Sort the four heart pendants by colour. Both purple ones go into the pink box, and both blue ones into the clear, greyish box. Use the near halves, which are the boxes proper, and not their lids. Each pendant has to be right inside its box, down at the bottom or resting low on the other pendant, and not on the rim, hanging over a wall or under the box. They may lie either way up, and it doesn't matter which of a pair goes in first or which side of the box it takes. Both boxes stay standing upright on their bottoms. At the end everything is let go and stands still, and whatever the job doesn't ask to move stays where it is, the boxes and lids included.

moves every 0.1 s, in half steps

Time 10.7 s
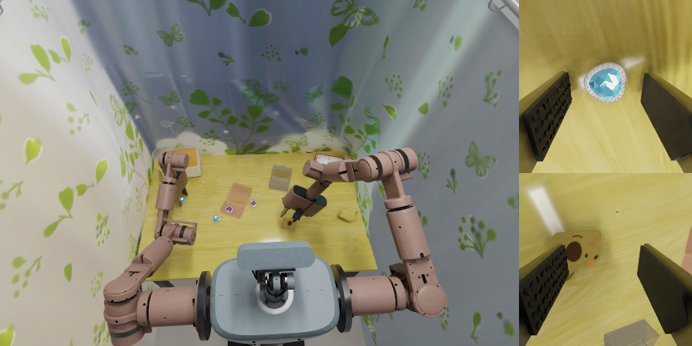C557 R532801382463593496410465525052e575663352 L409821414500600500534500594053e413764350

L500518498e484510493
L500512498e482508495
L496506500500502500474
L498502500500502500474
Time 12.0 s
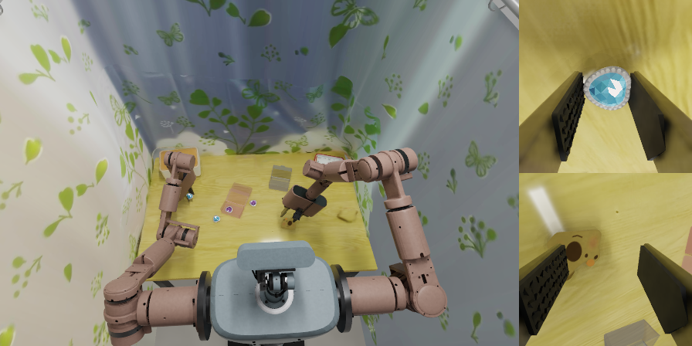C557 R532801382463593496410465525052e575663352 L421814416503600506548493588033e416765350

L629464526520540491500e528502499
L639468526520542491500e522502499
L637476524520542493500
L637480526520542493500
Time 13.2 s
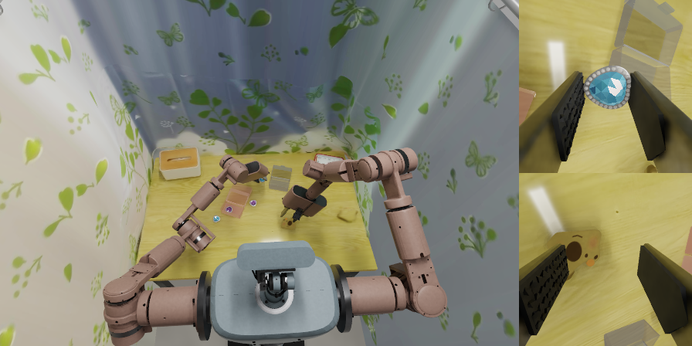C557 R532801382463593496410465525052e575663352 L508805433543585530589455502033e433755354

L611494521516532493500
L589496516512524495500
L570498511510518494500e513440523
L540500508506512498500
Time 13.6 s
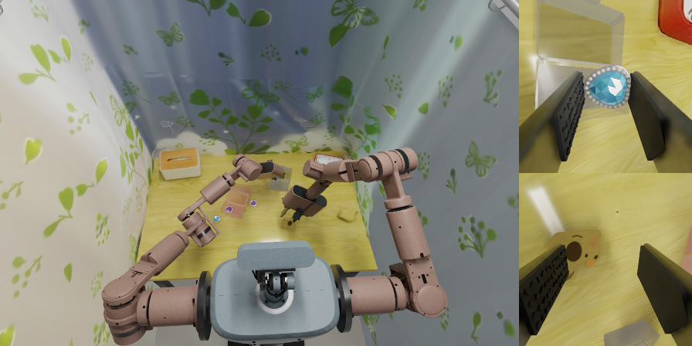C557 R532801382463593496410465525052e575663352 L526805436552581529586452482033e439745357

L516504507504506500500
L508500504
hold
hold
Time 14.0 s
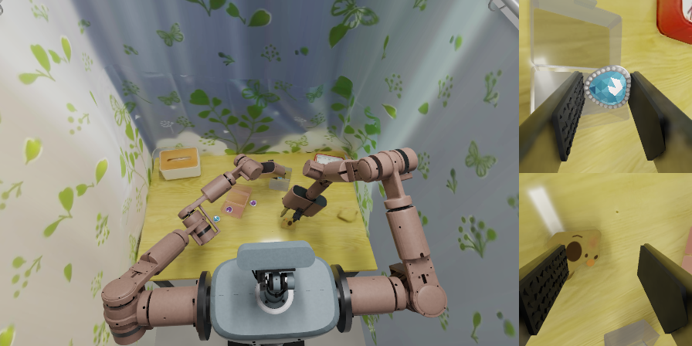C557 R532801382463593496410465525052e575663352 L527805437552580529585452480033e440742358

hold
L510512498
L518526497
L510536498
L502542500
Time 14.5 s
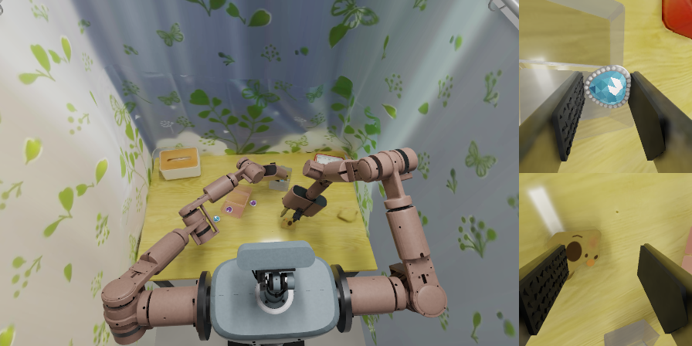C557 R532801382463593496410465525052e575663352 L529811437552580529585452480033e440740359

L500536500
L500526500
L498516500500498500514
L498508500500498500509
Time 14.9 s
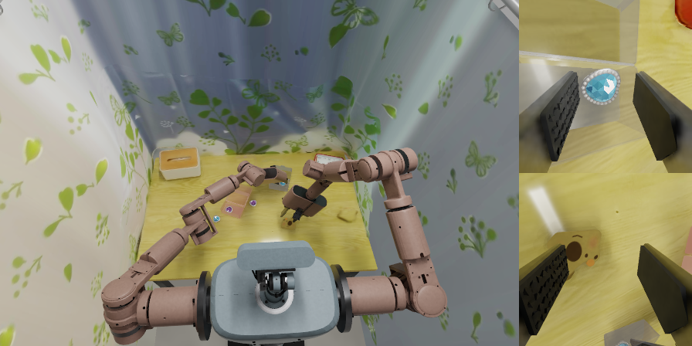C557 R532801382463593496410465525052e575663352 L530815437552580530585452480043e441740359

L500504500
hold
hold
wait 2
L500482500
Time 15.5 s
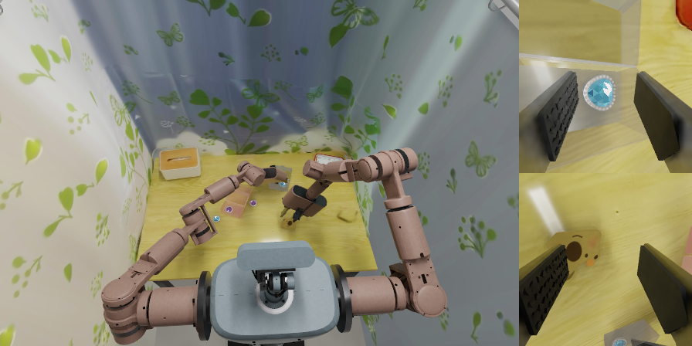C557 R532801382463593496410465525052e575663352 L530815436552580530585452481042e441739359

L498464500
L486450489492488504500
L473438483484476505500e484498505
L457454472478466509510e490508500
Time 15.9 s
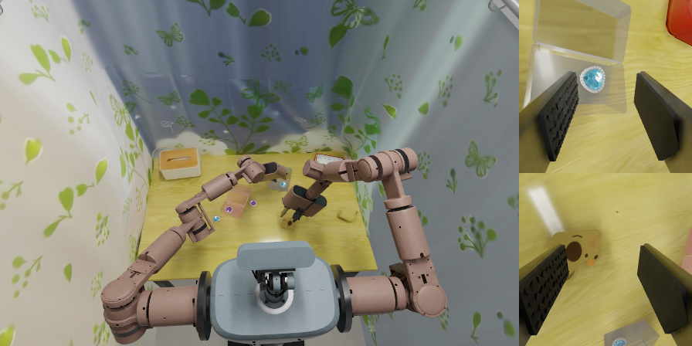C557 R532801382463593496410465525052e575663352 L525805434546584529588453497046e438738360

L448474462471454511510
L444494459469452511500
L444504459469452511500
L444510457469452513500
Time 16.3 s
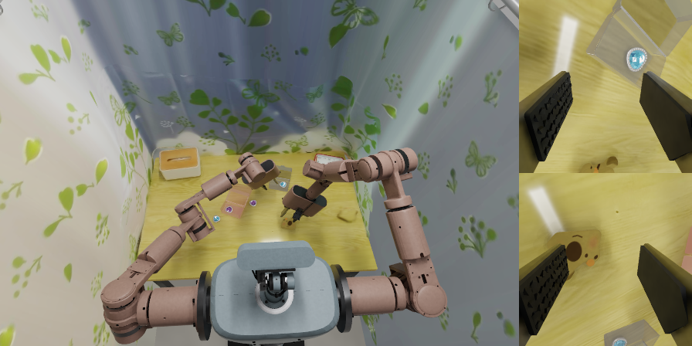C557 R532801382463593496410465525052e575663352 L512805423527594519583467546052e438737360

L444516457467452513500e520498495
L446520457467450511500e518496495
L448524454467450511500
L452528458470456509500
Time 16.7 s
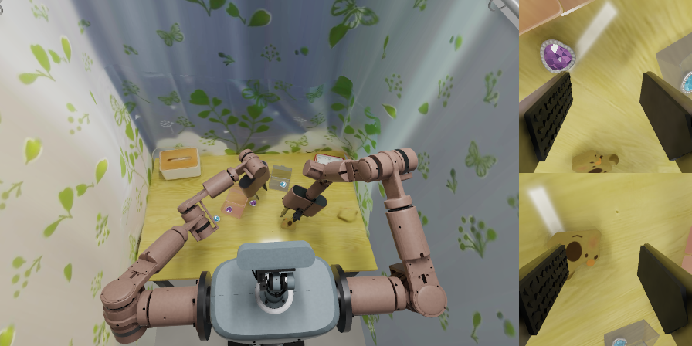C557 R532801382463593496410465525052e575663352 L500810414515599503561488579052e440735360

L454526466474460509500
L463526472480468507500
L475524481486478505500
L486520489492488504500
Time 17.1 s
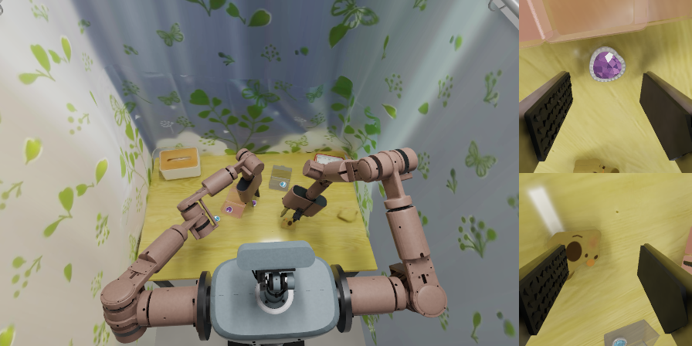C557 R532801382463593496410465525052e575663352 L495815409511599494546500589052e440733361

L494514498
L500506500
hold
hold
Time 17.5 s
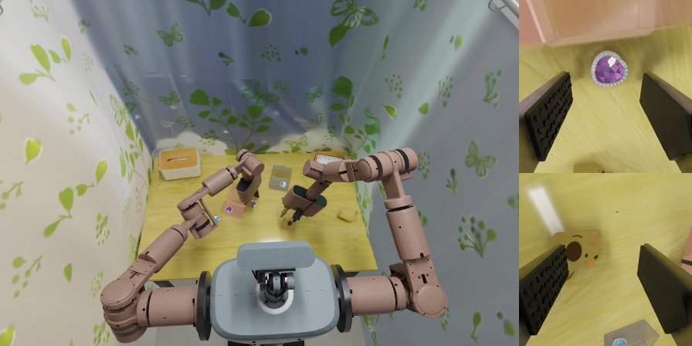C557 R532801382463593496410465525052e575663352 L494816409510599494546501589052e441733361

hold
L500514502
L500528506
L500528504
L498522502
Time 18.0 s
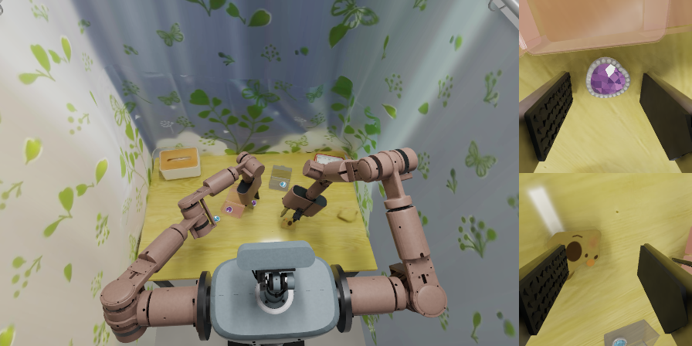C557 R532801382463593496410465525052e575663352 L494821409511599494545501589052e441731361

L498514500e500508498
L500510500e500508498
L500506500500500500475
L500504500500500500475
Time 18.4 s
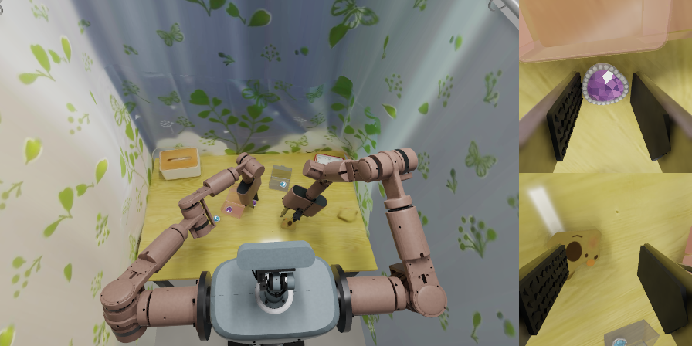C557 R532801382463593496410465525052e575663352 L494822410511599494545500589035e442731361

L500502500500500500491
L500500500500500500494
L500500500500500500494
L500500500500500500494
L500482500500500500504
L500462500
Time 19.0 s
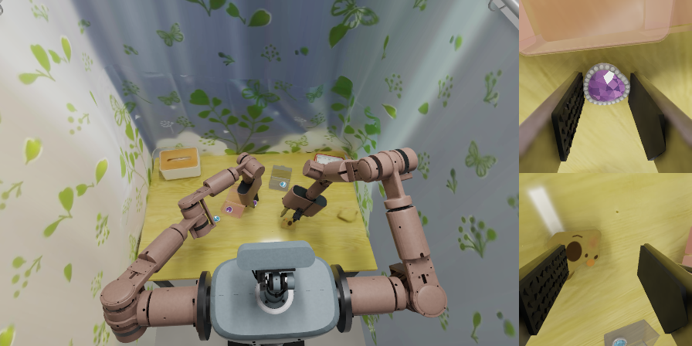C557 R532801382463593496410465525052e575663352 L495821409511599494545501589033e441731361

L490444498502518500500
L480434495502534500500
L466448492504548502500e470520505
L460462490506560502500e468540501
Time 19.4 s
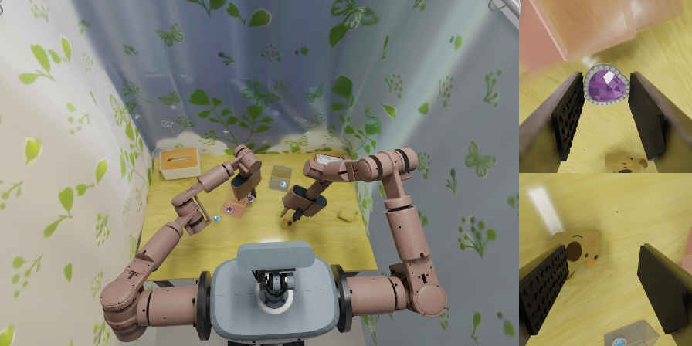C557 R532801382463593496410465525052e575663352 L490808408508600494571499571033e435730363

L463478484504560500500
L461484484504560502500
L458490488506560502500
L458494488506560502500e468540495
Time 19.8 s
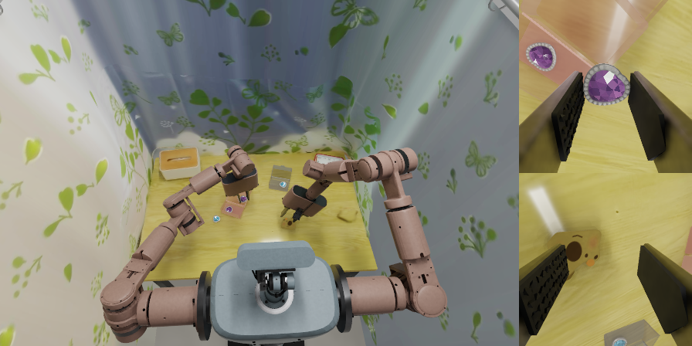C557 R532801382463593496410465525052e575663352 L482805406504600495595498530033e427734364

L457500486506562502500e472548491
L461504482504560502500
L463506486504554502500
L464508490504550502500
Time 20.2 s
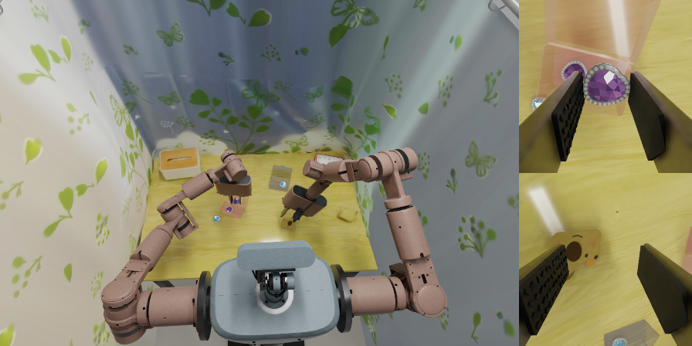C557 R532801382463593496410465525052e575663352 L474805403501600498599498485033e420741363

L472510491504538502500e482536489
L478510493504528502500e493540486
L490510494502516500500
L494510496500508500500
